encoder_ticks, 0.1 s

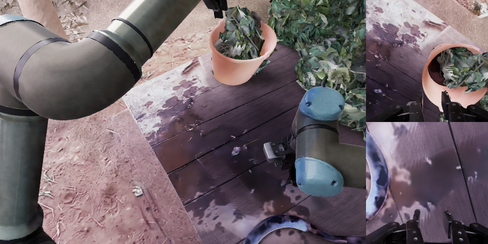R joints 87 -94 137 -133 -90 68, 364 -191 68, 0 0 -100, 94 33 0, 38. L joints 62 -54 45 -86 -98 82, 716 35 324, 1 -15 -99, 94 -32 6, 30. Camera -11 -23 833, 55 16 -82, 17 -98 -8
3036,984,3602,531,1018,2825,38,2756,1437,2554,1074,932,2977,30

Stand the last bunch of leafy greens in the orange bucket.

3036,984,3602,531,1018,2825,38,2763,1428,2560,1075,913,2983,30
